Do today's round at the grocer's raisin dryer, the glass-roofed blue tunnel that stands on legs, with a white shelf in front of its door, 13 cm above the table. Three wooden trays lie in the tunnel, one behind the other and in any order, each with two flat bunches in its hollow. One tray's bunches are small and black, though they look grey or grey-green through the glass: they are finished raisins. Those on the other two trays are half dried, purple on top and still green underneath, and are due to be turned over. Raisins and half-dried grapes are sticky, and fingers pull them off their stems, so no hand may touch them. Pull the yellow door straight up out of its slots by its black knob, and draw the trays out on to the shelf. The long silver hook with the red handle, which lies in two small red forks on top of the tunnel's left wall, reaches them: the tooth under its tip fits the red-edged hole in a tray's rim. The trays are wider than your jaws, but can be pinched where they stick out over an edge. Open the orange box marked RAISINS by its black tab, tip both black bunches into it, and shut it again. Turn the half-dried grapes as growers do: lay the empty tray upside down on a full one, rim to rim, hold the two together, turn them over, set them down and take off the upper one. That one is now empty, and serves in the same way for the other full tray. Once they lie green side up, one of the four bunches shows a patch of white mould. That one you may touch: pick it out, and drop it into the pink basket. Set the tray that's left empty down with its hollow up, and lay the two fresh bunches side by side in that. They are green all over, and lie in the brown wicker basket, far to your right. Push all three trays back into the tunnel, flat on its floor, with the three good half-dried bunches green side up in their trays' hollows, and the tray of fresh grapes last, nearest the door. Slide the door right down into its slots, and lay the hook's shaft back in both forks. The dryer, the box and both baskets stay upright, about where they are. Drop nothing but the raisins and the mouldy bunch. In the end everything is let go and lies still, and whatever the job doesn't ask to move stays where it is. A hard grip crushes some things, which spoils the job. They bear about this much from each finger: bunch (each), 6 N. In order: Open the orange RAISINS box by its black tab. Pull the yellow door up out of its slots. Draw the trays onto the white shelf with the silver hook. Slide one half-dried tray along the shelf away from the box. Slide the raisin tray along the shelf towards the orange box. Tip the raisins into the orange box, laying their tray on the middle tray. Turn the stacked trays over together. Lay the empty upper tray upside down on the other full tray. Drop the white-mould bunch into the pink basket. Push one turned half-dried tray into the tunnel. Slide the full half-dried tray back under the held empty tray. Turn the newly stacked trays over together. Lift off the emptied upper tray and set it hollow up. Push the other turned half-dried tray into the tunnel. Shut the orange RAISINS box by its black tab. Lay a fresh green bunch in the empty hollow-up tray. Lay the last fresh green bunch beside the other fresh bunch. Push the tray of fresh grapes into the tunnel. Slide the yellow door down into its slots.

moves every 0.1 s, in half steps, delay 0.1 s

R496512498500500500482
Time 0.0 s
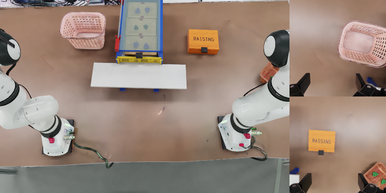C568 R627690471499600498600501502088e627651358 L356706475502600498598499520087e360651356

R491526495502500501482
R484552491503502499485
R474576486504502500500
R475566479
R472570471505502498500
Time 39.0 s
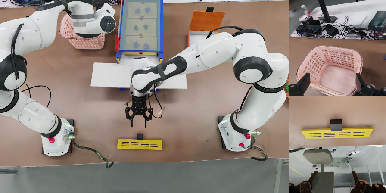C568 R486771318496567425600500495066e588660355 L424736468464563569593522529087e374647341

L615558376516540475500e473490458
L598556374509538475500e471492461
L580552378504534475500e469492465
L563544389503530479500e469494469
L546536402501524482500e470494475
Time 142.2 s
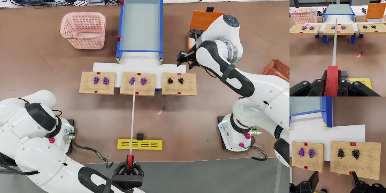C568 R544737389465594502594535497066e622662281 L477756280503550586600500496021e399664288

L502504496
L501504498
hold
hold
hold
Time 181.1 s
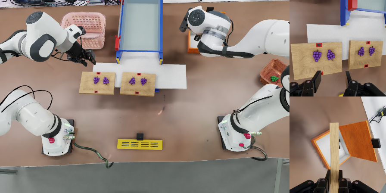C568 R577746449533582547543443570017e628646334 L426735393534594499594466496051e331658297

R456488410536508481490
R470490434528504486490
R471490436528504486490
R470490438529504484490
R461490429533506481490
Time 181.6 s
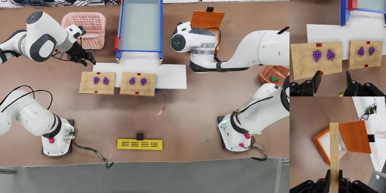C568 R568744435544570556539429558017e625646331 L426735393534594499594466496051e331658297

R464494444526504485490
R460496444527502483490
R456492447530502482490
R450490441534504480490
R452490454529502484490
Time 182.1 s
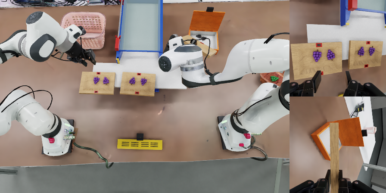C568 R563744421553558562534418547017e620646331 L426735393534594499594466496051e331658297

R450494450528498486490
R451494448530494487490
R449492438532492483490
R455490448528492486490
R455492444529486489490
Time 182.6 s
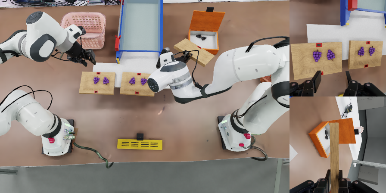C568 R555744409558544569526410535017e611648332 L426735393534594499594466496051e331658297

R455494441528482490490
R455494432531478489490
R463494446525480491490
R464496441526474494490
R464498437525468496490
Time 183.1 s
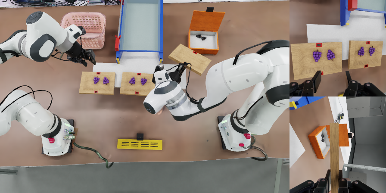C568 R548744396554531578517405526017e604649331 L426735393534594499594466496051e331658297

R468498437525466496490
R470498426526462494490
R471498423526458494490
R472498430526460494490
R471500427527460496490
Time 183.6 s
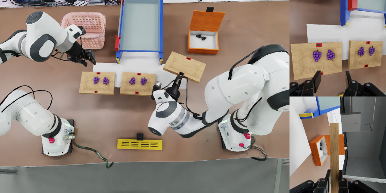C568 R542746381540522589509402520017e601650328 L426735393534594499594466496051e331658297

R470500425527458496490
R471500432525460496490
R470502426525458496490
R467502423525458496490
R473500442522466498490
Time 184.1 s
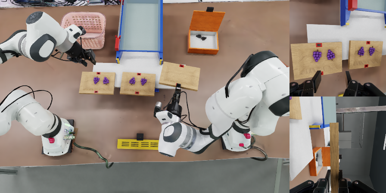C568 R538747366521511597502401510017e597652324 L426735393534594499594466496051e331658297

R477500454519470499490
R480498466517474502490
R483496481511480479490
R489494492509484455490
R492492498503486411490
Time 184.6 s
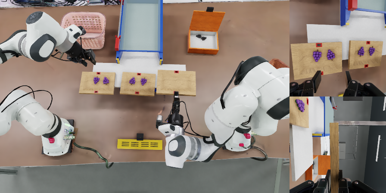C568 R535749358509504600494400505017e593654322 L426735393534594499594466496051e331658297

R491488500501488385490
R492488502501488402490
R492486502501488389490
R493488505500488379490
R493488505502490401490
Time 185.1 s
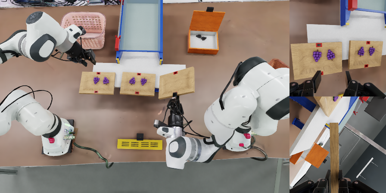C568 R534749357508503600436423508017e593654322 L426735393534594499594466496051e331658297

R494488506500490391490
R494488506499490381490
R494488506499490402490
R494488506499490390490
R494488506499490381490
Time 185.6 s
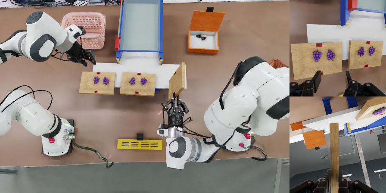C568 R534749357508503600402483509017e593654322 L426735393534594499594466496051e331658297

R494488506499490402490
R494488506499490390490
R494486506499490381490
R493486505501490402490
R493486505500490391490
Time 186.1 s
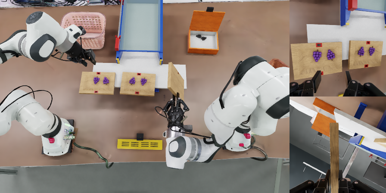C568 R534749357508502600414551506017e593654322 L426735393534594499594466496051e331658297

R493486505499490381490
R493488505499490402490
R493488505499490406490
R493488505501490407490
R493488505501492414490
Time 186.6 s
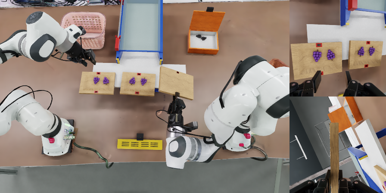C568 R535749357508502600463593501017e593654323 L426735393534594499594466496051e331658297

R493488505502492426490
R480492503504492452490
R467498502504492472490
R438508500505494487490
R416518500506494494490
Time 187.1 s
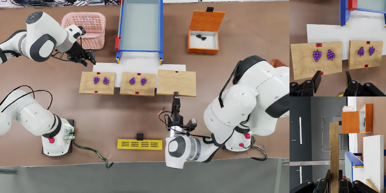C568 R533749357507502600498600498017e591654323 L426735393534594499594466496051e331658297

R427518501505496496490
R421526503
R414530503505498498490
R402530501
R394532499505500498490
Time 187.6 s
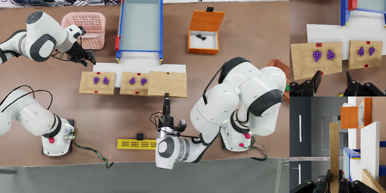C568 R521752357507502600500600498017e581660326 L426735393534594499594466496051e331658297

R391534495
R388534492505498498490
R414524490507498499490
R415524488507498499490
R411522488508496498490
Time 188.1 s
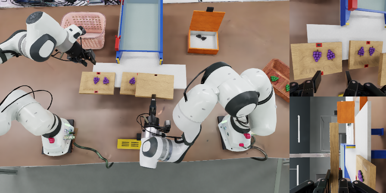C568 R505759358509503600500600497017e569671328 L426735393534594499594466496051e331658297

R405522487508496498490
R420518488508496498490
R429516489509496500490
R437514491509496500490
R440510490509494500490
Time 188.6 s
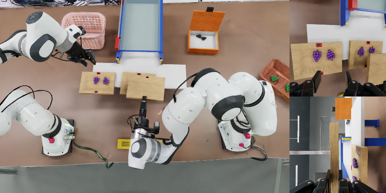C568 R493763358511504599500600496017e561680327 L426735393534594499594466496051e331658297

R447506489510494499490
R452502488510494499490
R461500488510494499490
R465498490510494499490
R465498490509492500490
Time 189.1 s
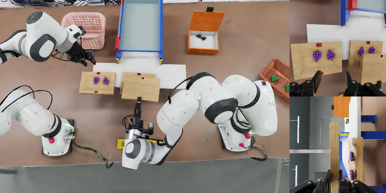C568 R487766357512504599500600496017e557685326 L426735393534594499594466496051e331658297

R465496490509492500490
R465498490510492499490
R469496490510492499490
R474494490510492499490
R478492490510492499490
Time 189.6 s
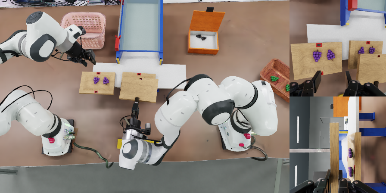C568 R484767357512504599500600496017e556688326 L426735393534594499594466496051e331658297

R481490489510492499490
R482490490510492499490
R484490491509490500490
R487492491509492500490
R492496493504494500490
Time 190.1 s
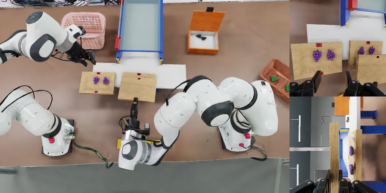C568 R482766357511502599500600498017e555689325 L426735393534594499594466496051e331658297

R496498498
hold
R502498505
R503500504
hold
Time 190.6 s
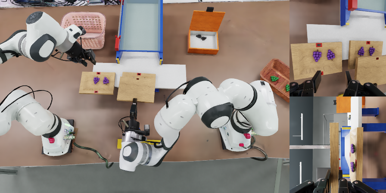C568 R481766356509499600500600501017e555689324 L426735393534594499594466496051e331658297

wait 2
R503504511
R504508518
R505518537
R506528551
R506538560
R507544563499494502490
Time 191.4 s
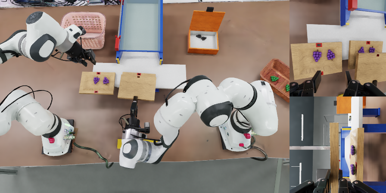C568 R482767361510499599501600501017e555689325 L426735393534594499594466496051e331658297

R505550546498494504490
R503552529498494504490
R500550512497496505490
R499548502497496505490
R498538499497496505490
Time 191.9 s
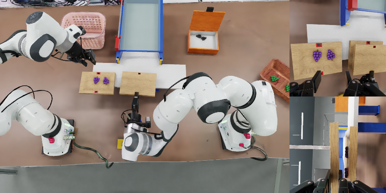C568 R483773368509498600503600501017e554691329 L426735393534594499594466496051e331658297

R496526498499498506490
R494518499499498506490
R494514499498498508490
R494512499498498508523
R494512499496498507523
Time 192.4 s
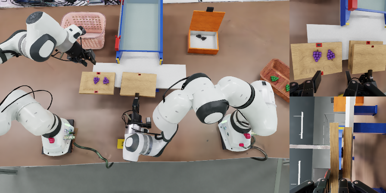C568 R483776368508498600503600501017e553692329 L426735393534594499594466496051e331658297

R496512500497498505523
R496512498498500504514
R496510498497500501505
R499508497
R499508497
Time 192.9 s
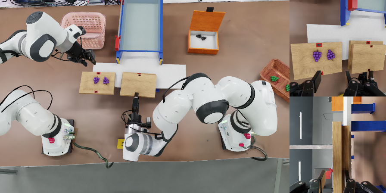C568 R483777368508499600500600501039e553692329 L426735393534594499594466496051e331658297

R501506498
R501504498
hold
hold
hold
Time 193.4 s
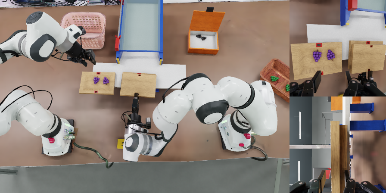C568 R482777368507500600500600500039e553692329 L426735393534594499594466496051e331658297

R502500492
R501498485
R503502474
R502504467
R505516473
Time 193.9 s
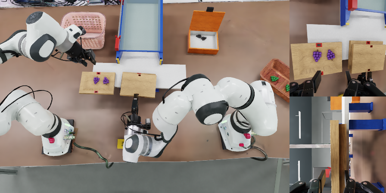C568 R482778366506500600500600500039e553693328 L426735393534594499594466496051e331658297

R508526481
R511528492
R513528498
R512516500
R510506499
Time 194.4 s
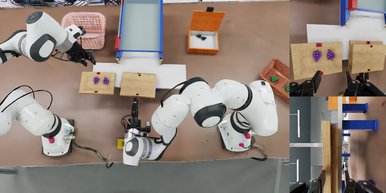C568 R481783363506501600501600499039e552696326 L426735393534594499594466496051e331658297

R508498498
R508492498
R511492506
R510496515
R510498528
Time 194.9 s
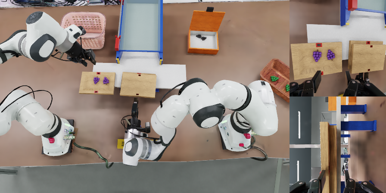C568 R482783363507500600501600500039e551698326 L426735393534594499594466496051e331658297

R508500539
R509500546
R509502550
R508502548
R506502544
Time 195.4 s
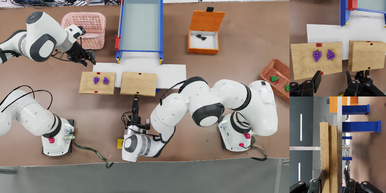C568 R483783369510498599501600502039e551698328 L426735393534594499594466496051e331658297

R502504533497494501500
R501502523497492501500
R499500515497490501500
R498500512496490500500
R496500511496490500500
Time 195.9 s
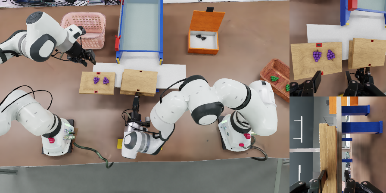C568 R484783372512498599500600502039e551698329 L426735393534594499594466496051e331658297

R496498511496490498500
R498490508496492498509
R501482503498494499509
R502478496498496499507
R500476491
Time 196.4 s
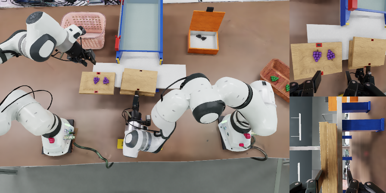C568 R483782373509499600500600501048e552695330 L426735393534594499594466496051e331658297

R501484489
R500492491
R503498499
R503502506
R502504513
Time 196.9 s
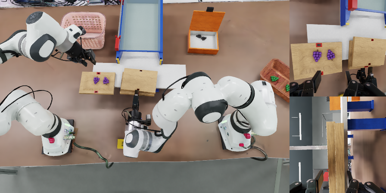C568 R483779373508499600499600501048e553693330 L426735393534594499594466496051e331658297

R503504515
R502502517
R500502513
R500500513
R500500513
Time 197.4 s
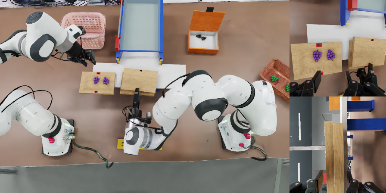C568 R484780376508500600499600500048e553692332 L426735393534594499594466496051e331658297

R500500509
R500500504
hold
hold
hold
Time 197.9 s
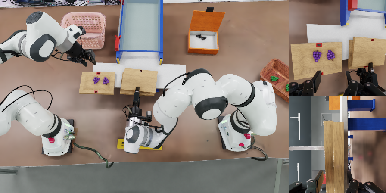C568 R484780378508500600499600500048e554692333 L426735393534594499594466496051e331658297

R496498498501500498460
R498498499501500498460
R498498499501500498460
R498498499501500498465
R498500499501500498467
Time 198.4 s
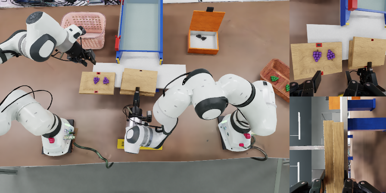C568 R484780378508500600500600500033e554691333 L426735393534594499594466496051e331658297

R498500499501500498467
R498500499501500498467
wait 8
R498490499
R498480499
R498458499496502498490
R498436499494502499490
